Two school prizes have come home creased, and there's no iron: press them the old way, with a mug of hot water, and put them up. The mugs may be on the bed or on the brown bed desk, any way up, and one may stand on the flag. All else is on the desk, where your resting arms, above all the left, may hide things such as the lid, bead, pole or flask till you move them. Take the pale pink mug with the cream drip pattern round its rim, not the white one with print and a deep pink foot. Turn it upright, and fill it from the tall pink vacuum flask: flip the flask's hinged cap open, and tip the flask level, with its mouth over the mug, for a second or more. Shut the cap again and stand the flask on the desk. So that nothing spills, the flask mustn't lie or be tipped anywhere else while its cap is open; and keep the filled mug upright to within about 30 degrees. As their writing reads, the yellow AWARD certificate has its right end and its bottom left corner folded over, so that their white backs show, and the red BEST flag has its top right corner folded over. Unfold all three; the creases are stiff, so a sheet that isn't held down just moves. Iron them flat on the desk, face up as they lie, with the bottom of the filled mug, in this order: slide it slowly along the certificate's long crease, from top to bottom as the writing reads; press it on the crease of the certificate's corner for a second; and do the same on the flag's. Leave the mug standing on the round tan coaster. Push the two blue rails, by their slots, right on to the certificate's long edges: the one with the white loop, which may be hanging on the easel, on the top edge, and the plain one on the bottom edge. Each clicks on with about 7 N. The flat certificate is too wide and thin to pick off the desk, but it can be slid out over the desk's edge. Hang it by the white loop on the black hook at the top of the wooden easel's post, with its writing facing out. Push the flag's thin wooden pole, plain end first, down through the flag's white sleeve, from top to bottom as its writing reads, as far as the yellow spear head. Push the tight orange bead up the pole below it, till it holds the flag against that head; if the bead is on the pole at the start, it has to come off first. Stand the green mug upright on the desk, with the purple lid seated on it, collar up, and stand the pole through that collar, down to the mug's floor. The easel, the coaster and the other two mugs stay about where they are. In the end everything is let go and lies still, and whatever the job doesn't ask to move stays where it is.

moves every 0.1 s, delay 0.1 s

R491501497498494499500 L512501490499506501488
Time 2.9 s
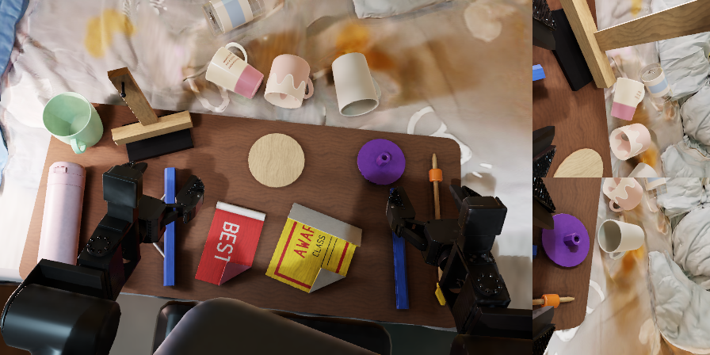C574 R568690303497556583600499505083e566645168 L457695310522559578597498474082e428644180

R483501494496489497500 L524502481498512502488
R484499495497489497500e533496506 L524502481498512502490e472490499
R482498496497489497495e536495508 L524502481498512502483e470490502
R482500495496487496495 L526502478498514502487
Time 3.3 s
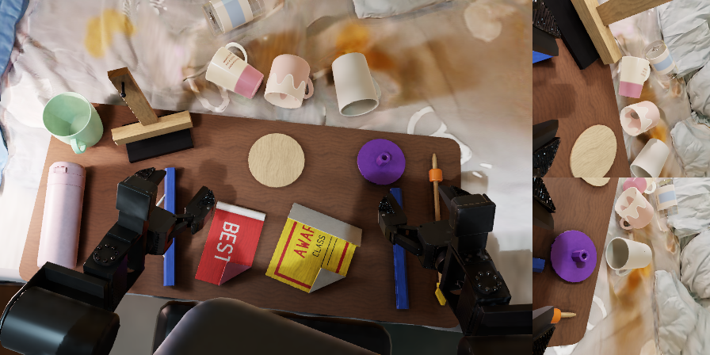C574 R562690301487560579598497518083e574644169 L464695304531561573592499461070e421641179

R482499496497489498500 L524502481498511501491
R483499496497489497495 L524502481498511502484
R479500494496487497500 L528502478497514502487
R482499496497489497500 L524502480498512501490
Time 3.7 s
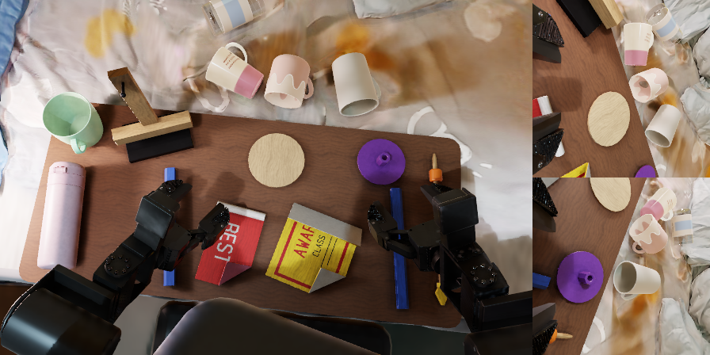C574 R555691298477566572594494535077e584643173 L474696295541564564584500446054e413639181

R483499496497489497500 L523501482498512502484
R480500494497487497500 L527502478498514502487
R483499496498489497500 L524500483499512501491
R482500495497489497495 L524501482498511501484
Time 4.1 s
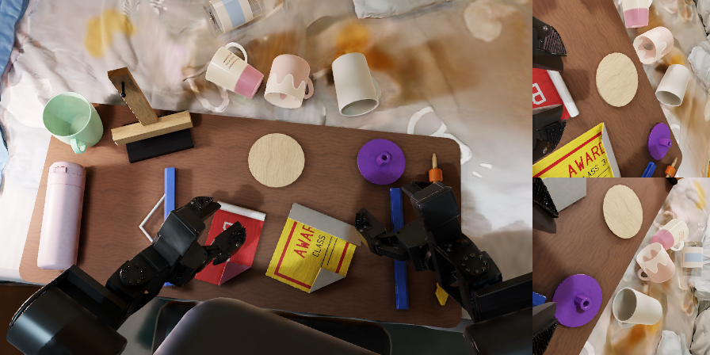C574 R547692296469570564586493550076e592642180 L484697287550567554573500432038e408637185

R480500494496487497495 L527501479498513502487
R483499496497489498495 L524501481498512502490
R483499496497489497495 L523501482498512502484
R481500493496487496500 L527501480498514502487
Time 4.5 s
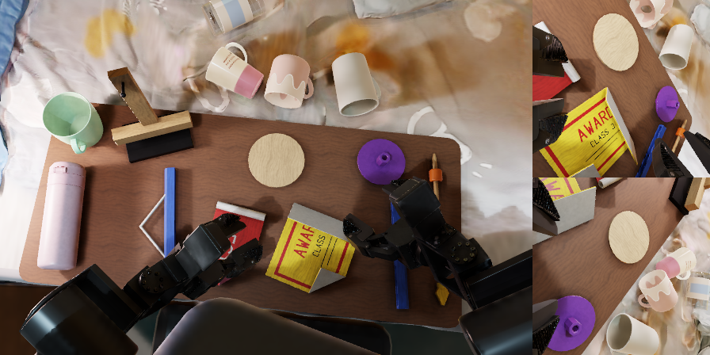C574 R541692294462574556578493562072e597642187 L492698279556570544562500422025e405638190

R483499495497489497500 L524500482499512501491
R483500495497489497500 L523502482499512501490
R481502493495487497500 L525506479498513502492
R484501495496489497500 L521506483498511502495
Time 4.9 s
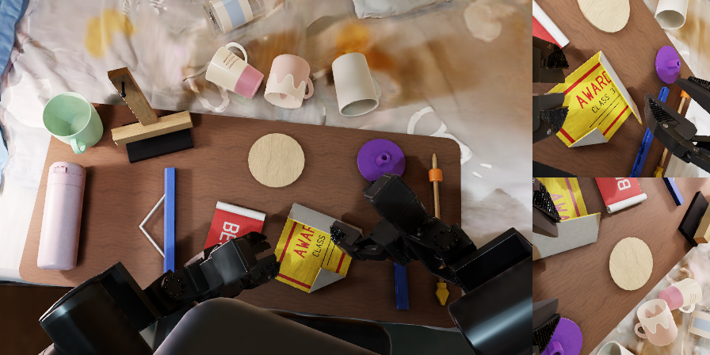C574 R532692291456579542564495576069e602641199 L503699270562573531545499411008e403640198

R486500497497490497494 L511512492499506501495
R485501495497490497494 L503519498
R487501496498491497495 L501520498
R490501497498493498500 L501515499
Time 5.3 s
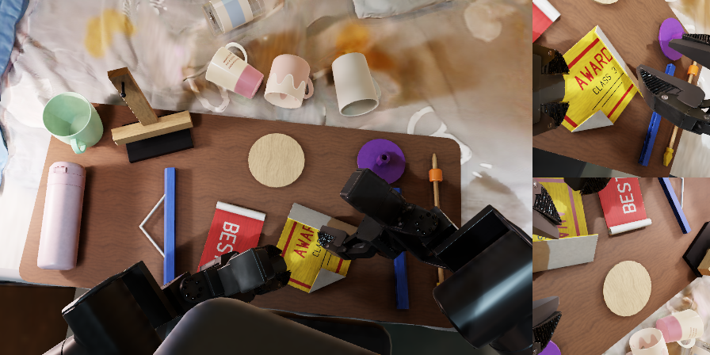C574 R526693289454583532552497585065e604639211 L507705266563574525538498408000e404641202

R492501498498494498500 L501507500
R493501498498494498500
R493501497498494499500
R495501498498495498500
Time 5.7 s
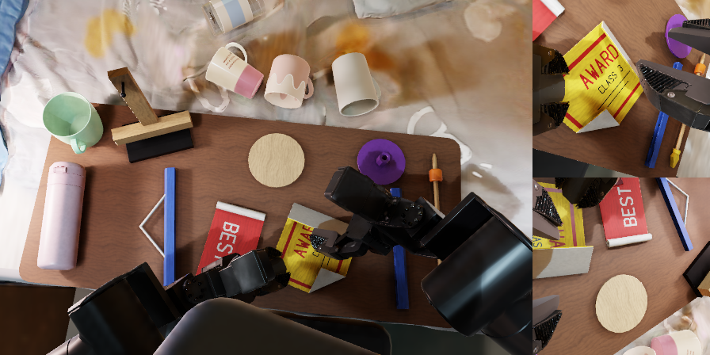C574 R522693288453585525544498590063e604638218 L507708266563574524538498408000e404641202

R494501498499495498500
R494501498499495499500
R494501498499496499500
R497500501
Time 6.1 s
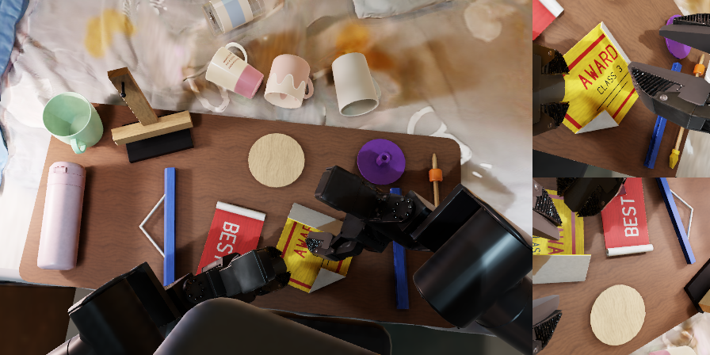C574 R519693287453586520538500593063e604637222 L507708266563574525538498408000e404642202

Re502497506
Re502497504
R502500502
hold
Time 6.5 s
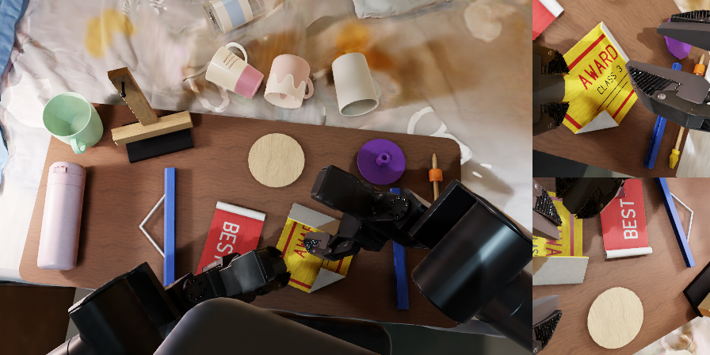C574 R518693287453586519537500593063e604636224 L507708266563574525538498408000e404642202

hold
L500503500
L500506500
L499505499
L499505499
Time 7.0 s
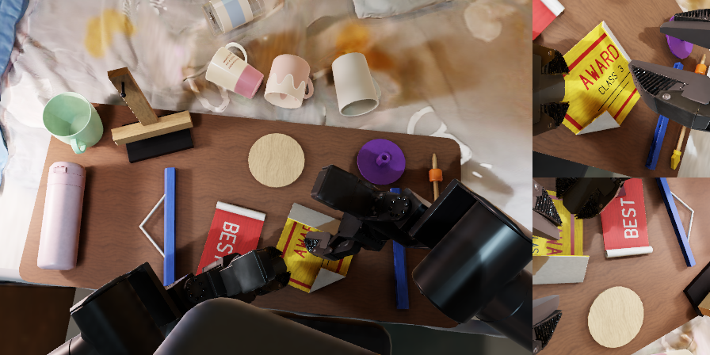C574 R519693287453586519537500593063e604636224 L507709266563574525538498408000e404642202

L500507500
L499507499
L500505499
L500506500
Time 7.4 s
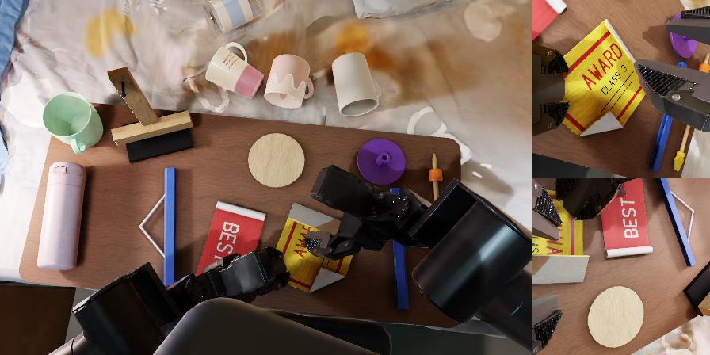C574 R519693287453586519537500593063e604636224 L507711266563574525538499408000e404642202

L500500500
L500500500500500500500
hold
hold
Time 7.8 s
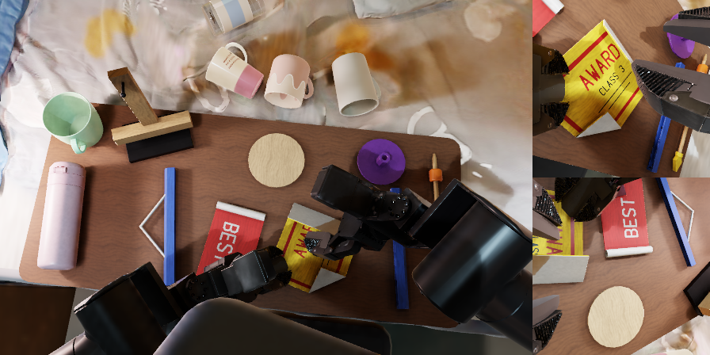C574 R519693287453586519537500593063e604636224 L508711267563573525538499408000e405642202

hold
hold
R500513501 L499503499
R500526502 L499506499
R502534499 L499506499
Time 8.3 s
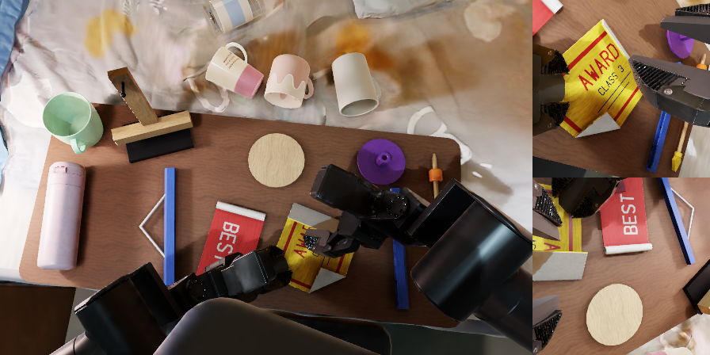C574 R518696288453586520537499593063e604636224 L508711267564573525538499408000e405642202

R501534499 L498505499
R504520506 L497505498
R505507512 L497505498
R505496518 L497505498
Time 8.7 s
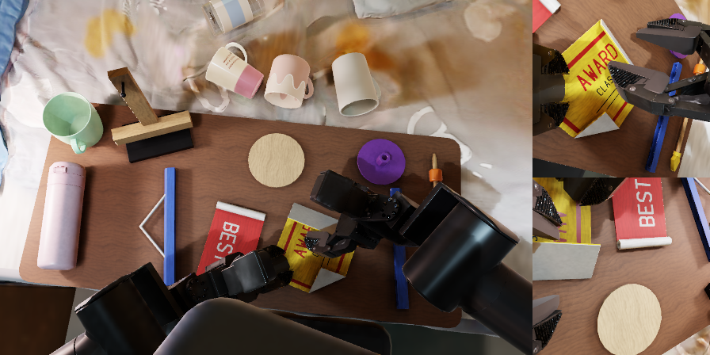C574 R520706290453586519537500593063e604637223 L509711267564572526538499407000e405642202

R505492520 L497505498
R507492522 L497505498
R507493522 L497505498
R511497518 L497505498
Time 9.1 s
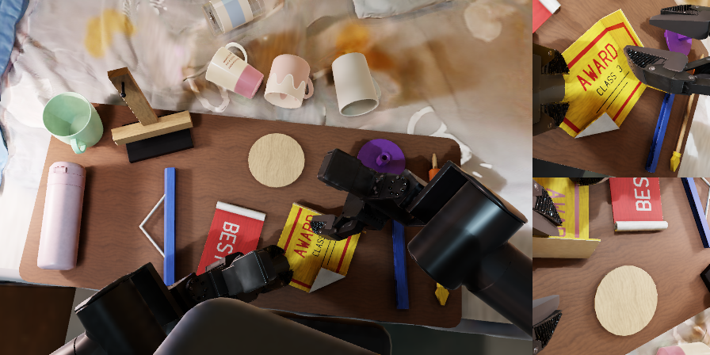C574 R523704297453586518536500593064e604635227 L509711267564572526538499407000e405642202

R514499515 L497505498
R515503514 L497505498
R514507517 L497505498
R510512516 L497505498
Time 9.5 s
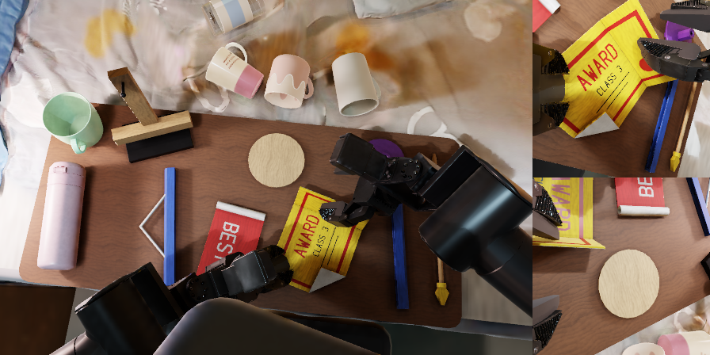C574 R527704302452586518536500593064e605633229 L509711267564572526538499407000e405642202

R508515514 L497505498
R503517508 L497505498
R502517505 L497505498
R501511502 L497505498
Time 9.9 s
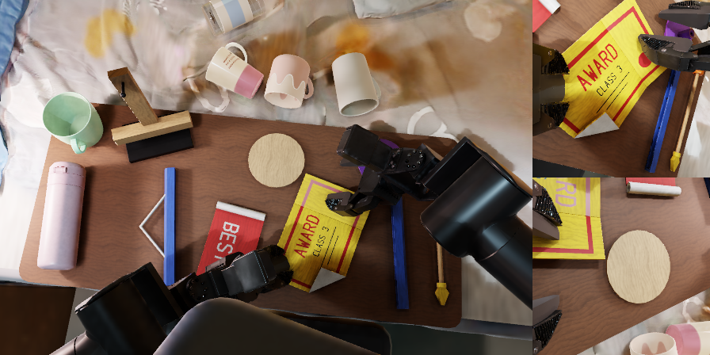C574 R530710307453586519537499593064e605633230 L509711267564572526538499408000e405642202

R500504500 L497505498
R498486495500497500500 L497505498
R497472490500495500500 L497505498
R497468491500495501500 L497505498
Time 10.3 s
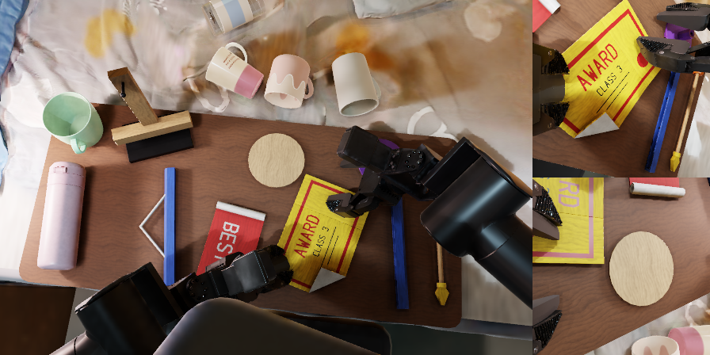C574 R530709306453587517535500594064e605633230 L509711267564572526538499408000e405642202

R495481480500490501500 L497505498
R495493469500485500500 L497505498
R495499472500488500500 L497505498
R494499472500488500500 L497505498
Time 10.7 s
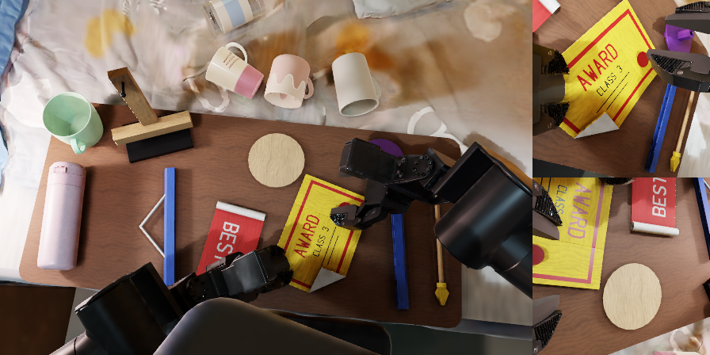C574 R529702298451586511520500598064e611628229 L509711267564572526538499407000e405642202

R495498466500484500500 L497505498
R495499471499487500500 L497505498
R495499472499488500495 L497505498
R494498467500485501495 L497505498
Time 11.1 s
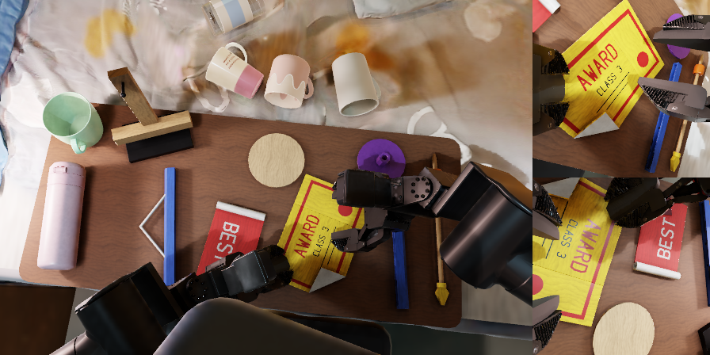C574 R527702286450587501502500600063e614625227 L509711267564572526538499407000e405642202

R496499472500488501500 L497505498
R496499471500488500500 L497505498
R495499466500484500500 L497505498
R495499471499487500500 L497505498
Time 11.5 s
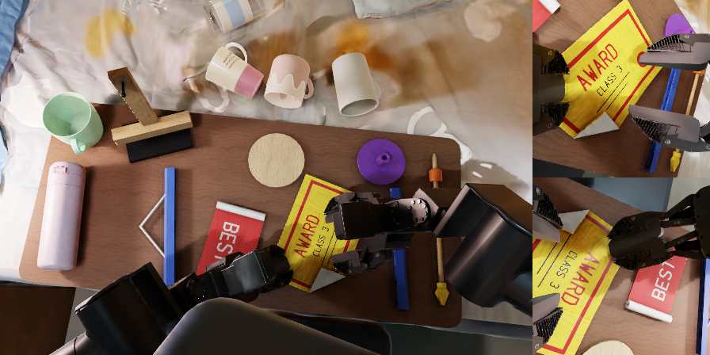C574 R526702277450587494486499599059e617622226 L509711267564572526538499407000e405642202

R496500472499488500500 L497505498
R495500467500485501500e502501494 L497505498
R496501471499488501500e501502494 L497505498
R497514483498494500500 L497505498
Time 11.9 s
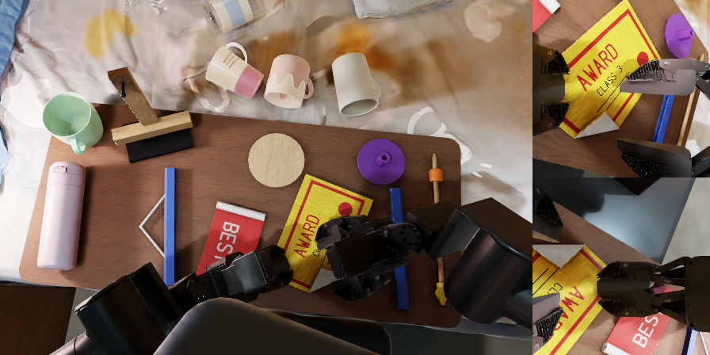C574 R524702264453587484465499594059e618621224 L509711267564572526538499407000e405642202

R498526491500497500500 L497505498
R501523487 L497505498
R505513484 L497505498
R507500484 L497505498
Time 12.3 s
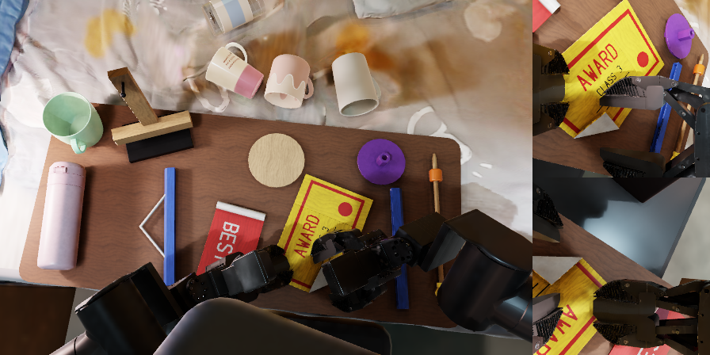C574 R524709258453586481460499592059e617623223 L509711267564572526538499407000e405642202

R507492482 L497505498
R508492481 L497505498
R510496479 L497505498
R506499485 L496505498
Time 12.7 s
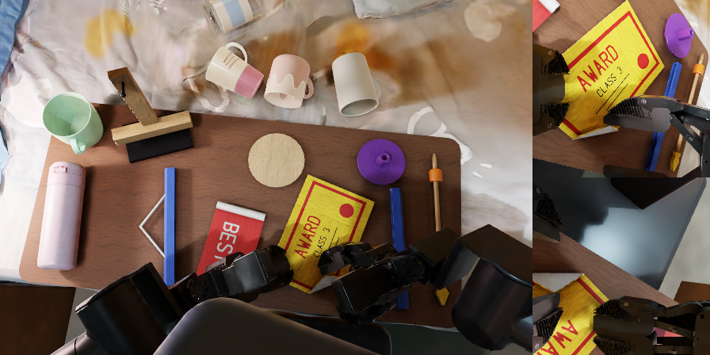C574 R527707253453586482460498592059e621619219 L509711267564572526538499407000e405642202

R505501488 L496505498
R506503490 L496505498
R507504489 L496505498
R504503492 L497505498
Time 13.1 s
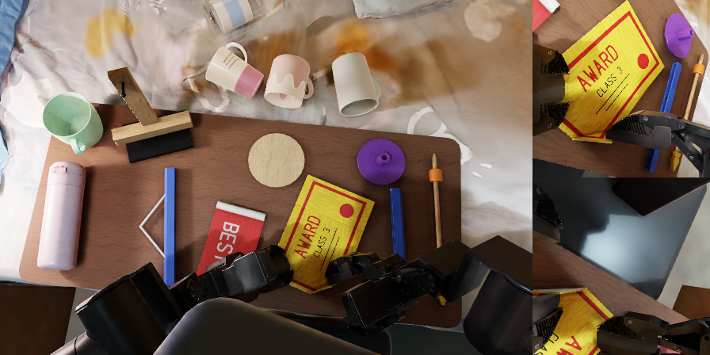C574 R530708249453586481460498592059e623617216 L509711267564572526538499407000e405642202

R503505493 L497505498
R502506494 L496505498
R502508493 L496505498
R502508493 L496505498
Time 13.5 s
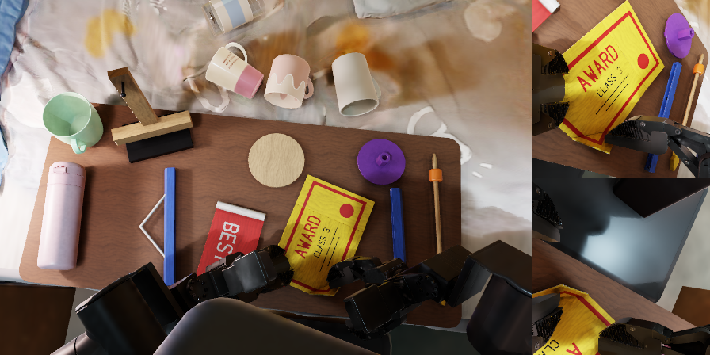C574 R530709248453586481460498591059e623616215 L509711267564572526538499407000e405642202

R502508493 L496505498
R501505495 L497505498
R501503496 L497505498
R500502497 L496505498
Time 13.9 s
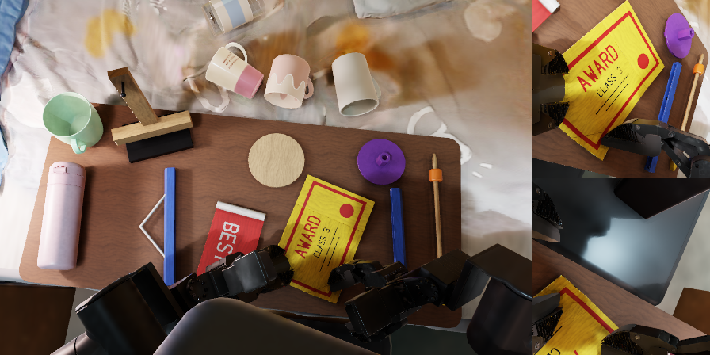C574 R531711247453586481460498592059e623616215 L509711267564572526538499407000e405642202

R500501497 L496505498
R500501497 L496505498
R500501497 L496505498
R500501497 L497505498
R500501497 L497505498
R500501497 L496505498
L496505498
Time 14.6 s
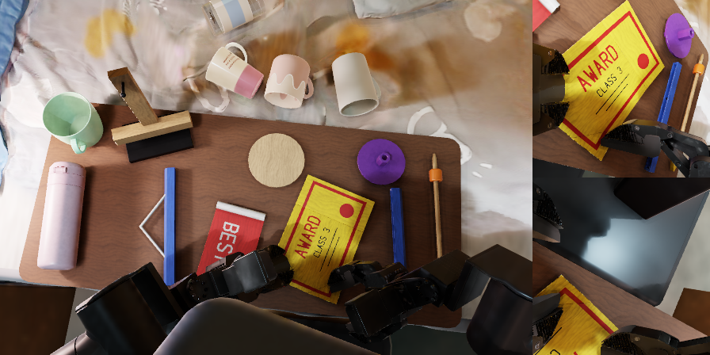C574 R531711246453586481460499591059e623616215 L509711267564572526538499407000e405642202

L496505498
L496505498
L497505498
R493481506499502501494 L490488495499500502514
R486462511499505502494 L482471493499499502506
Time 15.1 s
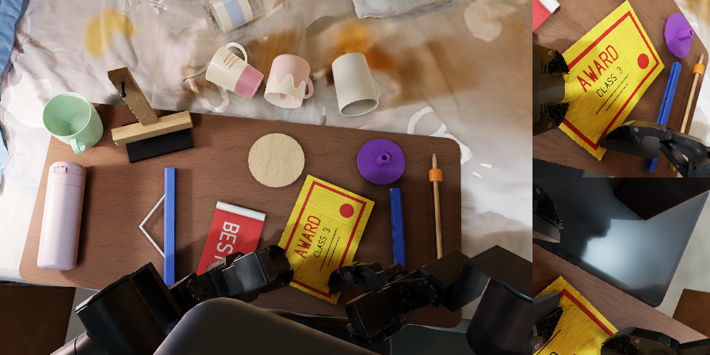C574 R531711245453586480460500592059e623617215 L508711267564573525538499408001e404642202

R476470524502508505483 L481471495499498502515
R472488527501509506485 L480484496497497504511
R471497527500510506489 L479491496496497505509
R482498520501507504500 L487492498498498503500
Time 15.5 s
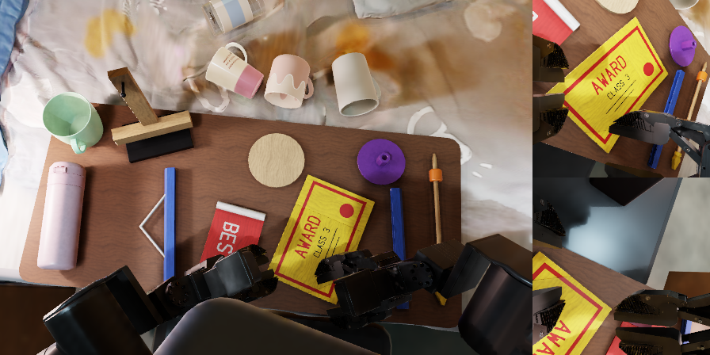C574 R523702251447583483469500595045e622618217 L501703265560576526541499409013e401639200

R482498519501507504487 L488496499499498503517
R476499523500510505488 L484499498497497505517
R471498526500511506491 L481500498497496506512
R482498519500507504500 L489498500499498503505
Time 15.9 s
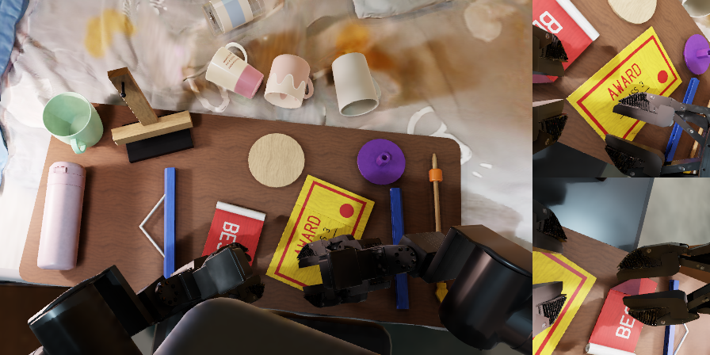C574 R513702261439579491483498599031e617625219 L493702264552581525545498411029e400638200

R482498519500507504486 L489498500498498503518
R476498524500510505487 L484499499497497505517
R471497526500510506490 L483498499497496505513
R482498518500507504500 L489498500499497503505
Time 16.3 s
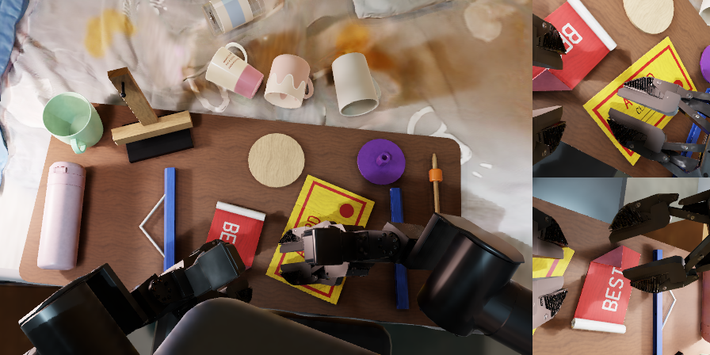C574 R504702269433574498496498600019e611631220 L487702264546586524549498413045e400638200

R482499519500507504490e484515497 L497498501
R478499522500509505491e480518497
R477497521500509505494
R484498518500507504500
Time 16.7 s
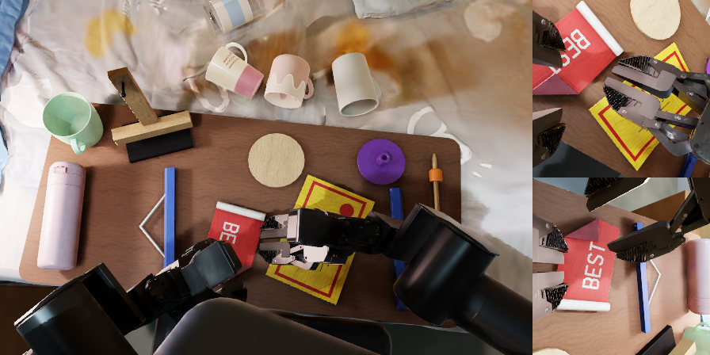C574 R496701277429570506507499600008e604637221 L485701264544586525550499414047e401639200

R489498513500504503500
R494503509500503502494
R495506508501503501495
R495507506
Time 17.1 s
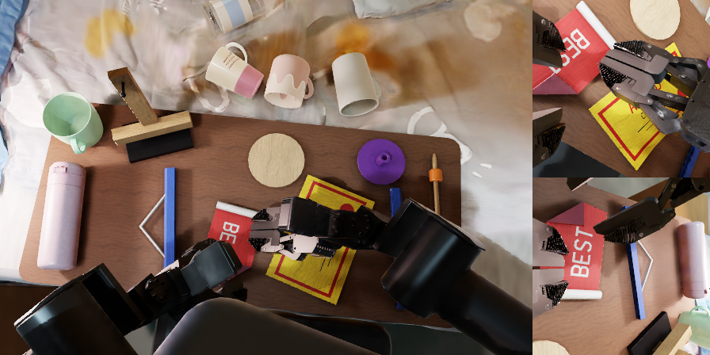C574 R492702281427568509512500599003e600640221 L485701264544586525550499414047e401639200

R495505505500501501500
R496505505500502501500
R496505506
R496504505501501502500
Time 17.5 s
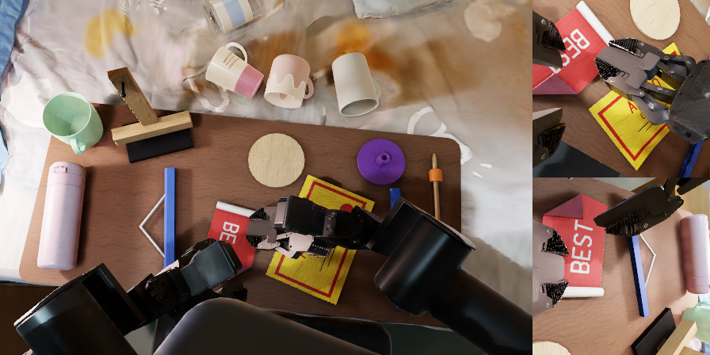C574 R491706282427568511515500599000e598642221 L485701264544586525550499414047e401639200

R497503505
R499502504
R498499504
R498498503
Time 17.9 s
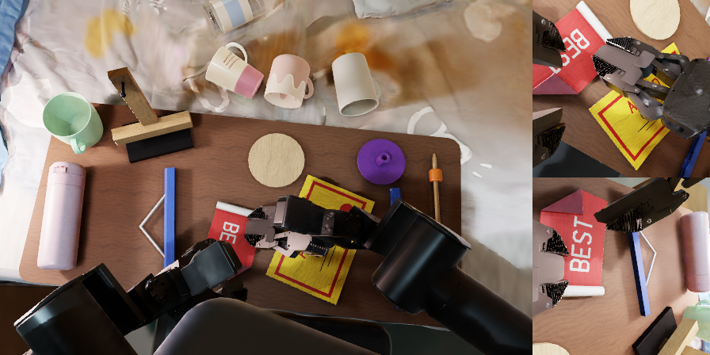C574 R490707283426567511515500599000e597642221 L485701264544586525550499414047e401639200

R499498503
R499497503
R499497503
R499498503
R499498503
R499498503
R499497503
R499497503
R499498503
R499498503
R499497503
R499497503
R499498503
R499498503
R499497503
R499497503
R499498503
R499498503
R499497503
R499497503
R499498503
R499498503
R498501503
R497505503
R497507502 L500511500
R499508502 L500522500
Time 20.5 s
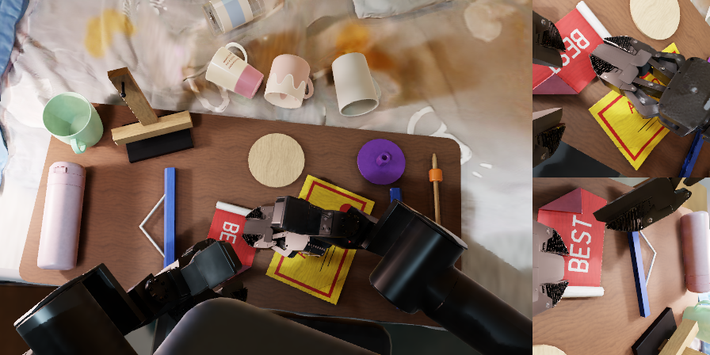C574 R489708283426566511515500599000e596643221 L485702264544586525550499414047e401638200

R502507503 L500525494
R504506502 L502520491499501500500
R504506502 L506509487
R504506502 L507500484
